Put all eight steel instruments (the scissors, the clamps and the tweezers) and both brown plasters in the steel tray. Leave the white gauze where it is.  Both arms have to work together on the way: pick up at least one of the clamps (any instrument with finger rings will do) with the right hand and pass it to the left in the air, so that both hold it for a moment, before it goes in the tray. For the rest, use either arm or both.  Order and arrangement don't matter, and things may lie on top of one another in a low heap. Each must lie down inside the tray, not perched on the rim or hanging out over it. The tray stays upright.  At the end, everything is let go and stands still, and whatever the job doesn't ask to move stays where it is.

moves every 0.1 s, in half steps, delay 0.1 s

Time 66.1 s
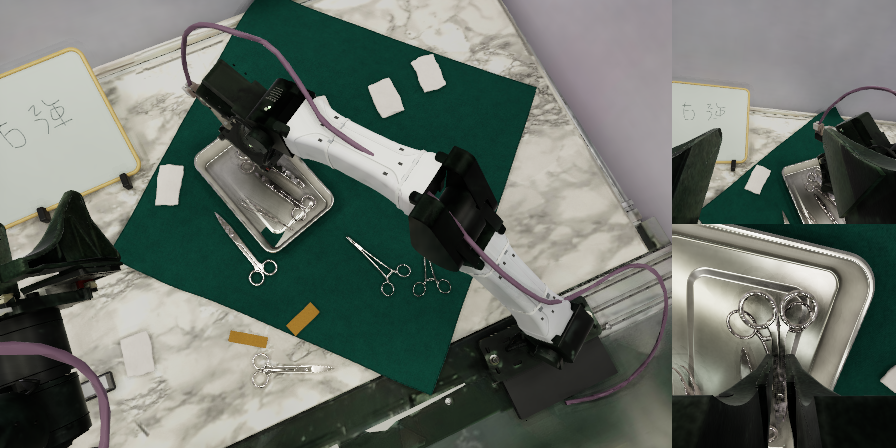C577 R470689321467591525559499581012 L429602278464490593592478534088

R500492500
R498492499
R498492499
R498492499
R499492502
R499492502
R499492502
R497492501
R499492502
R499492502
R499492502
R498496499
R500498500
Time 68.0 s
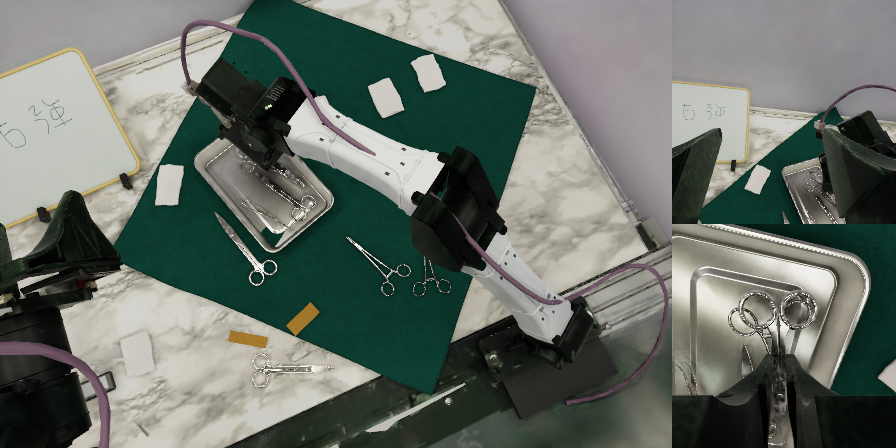C577 R470687321466591526559499581023 L429602278464490593592478534088

R502464501
R512444492
R521428481
R546446458495502491500
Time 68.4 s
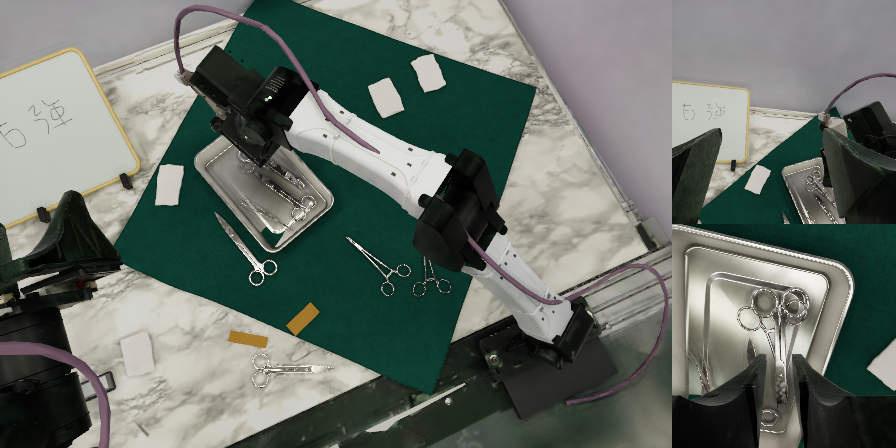C577 R469679322464589527559499581024 L429602278464490593592478534088

R563462442492502488500
R574482431490504487500
R572506426490506487500
R563524427490506487500
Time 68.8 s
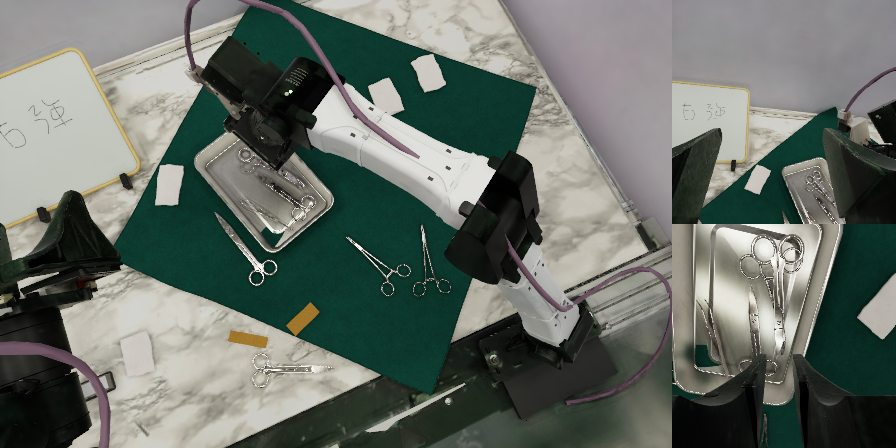C577 R481669313468592524559500580024 L429602278464490593592478534088

R558536429490506487500
R556536432492506488506
R557532435492508488506
R559528436494508489500
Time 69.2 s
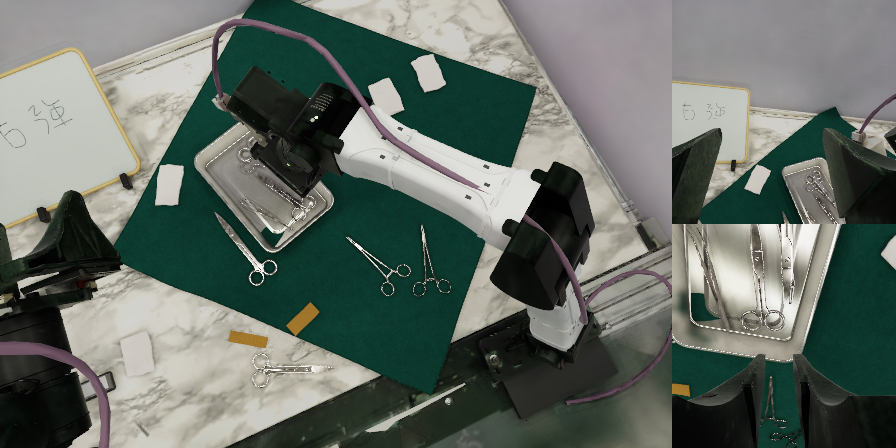C577 R491671302474595519560500580029 L429602278464490593592478534088

R559526436494508489500
R563528433493508486500
R565530432491508485500
R567534433492508484505
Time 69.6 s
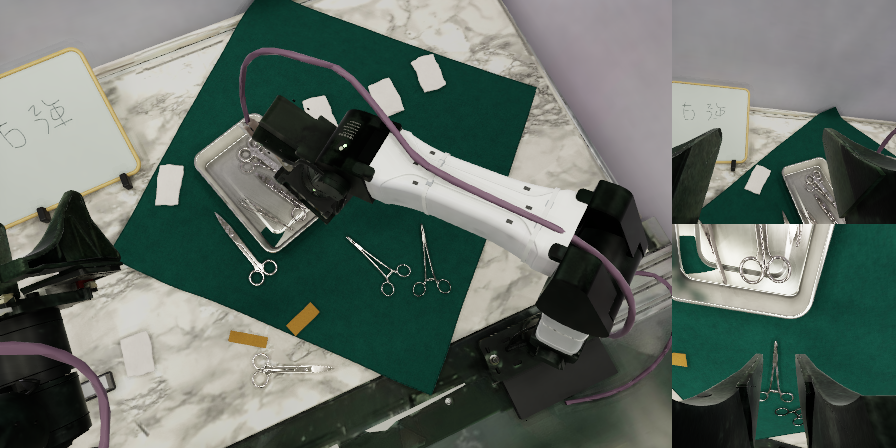C577 R500671292477596517562501579029 L429602278464490593592478534088

R570538430492508484505
R570538430492508484500
R566544436492508484500
R555548447493506486500
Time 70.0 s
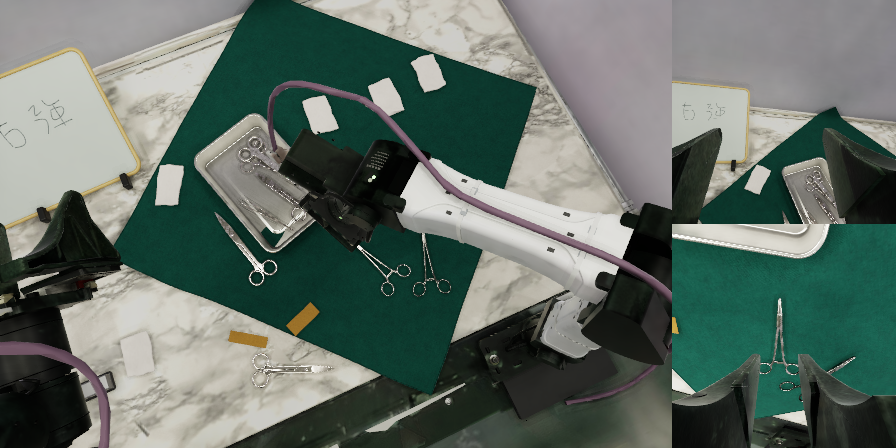C577 R510672282482597514563501577034 L429602278464490593592478534088

R546552456495506487500
R539552464496506488500
R529546471496506488500
R521546481498504490500
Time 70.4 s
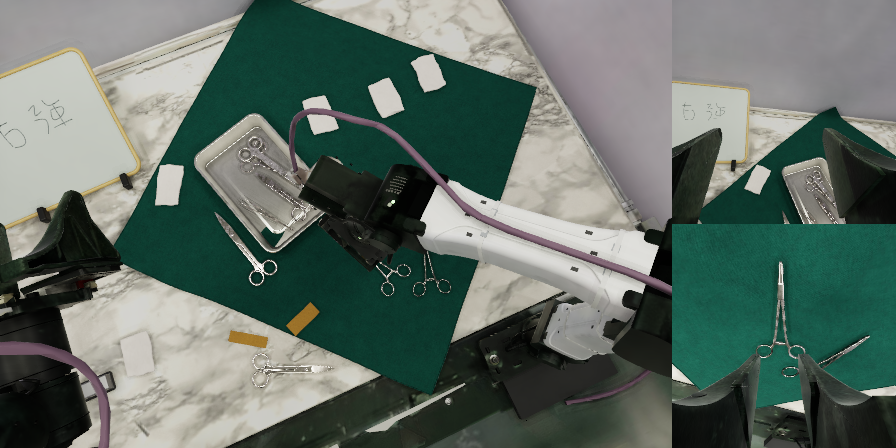C577 R516675277484598512564501576034 L429602278464490593592478534088

R516546487499504491500
R515548489499502491500
R515548489499502491500
R513546490499502491500
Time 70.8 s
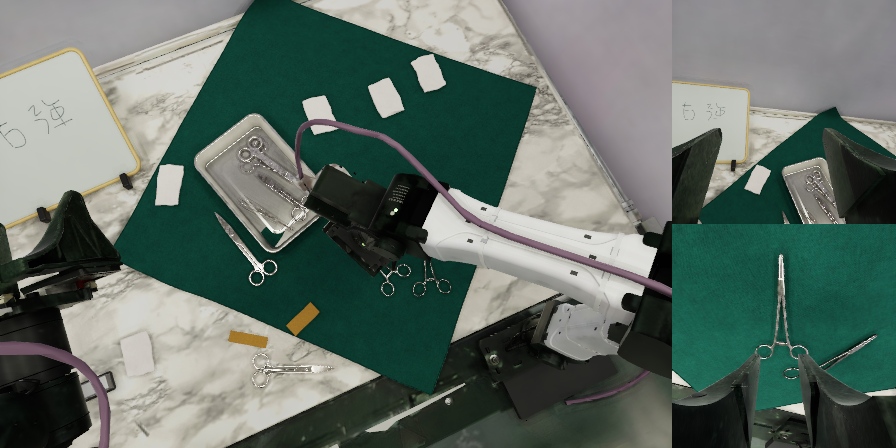C577 R517678276485598512565501576034 L429602278464490593592478534088

R513546490499502491500
R513540490499502491500
R512536492499502491500
R514532493498502490500
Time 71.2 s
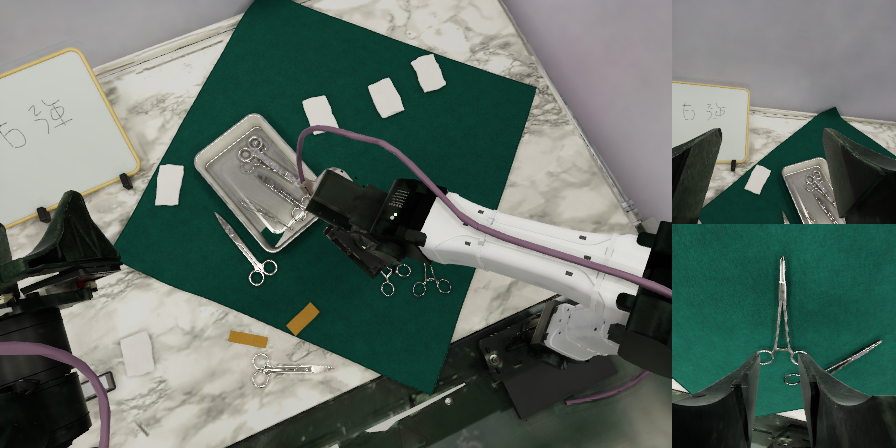C577 R517680275484598512565501576034 L429602278464490593592478534088

R514532493498502490500
R516532492498502488500
R516530492498502488500
R516528492498502488500
